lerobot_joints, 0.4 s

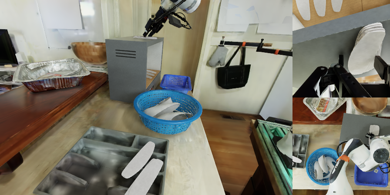R joints -19 20 -1 -89 23 145 -24, 768 -246 357, 62 1 -78, 14 98 12, 52. Camera 403 608 401, 35 -83 -44, -92 -40 4
{"j1.pos": -19.3, "j2.pos": 20.5, "j3.pos": -1.1, "j4.pos": -89.3, "j5.pos": 23.4, "j6.pos": 144.8, "j7.pos": -24.2, "grip.pos": 61}

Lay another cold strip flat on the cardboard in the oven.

{"j1.pos": -19.3, "j2.pos": 20.8, "j3.pos": -1.1, "j4.pos": -88.6, "j5.pos": 23.4, "j6.pos": 144.6, "j7.pos": -24.1, "grip.pos": 60}
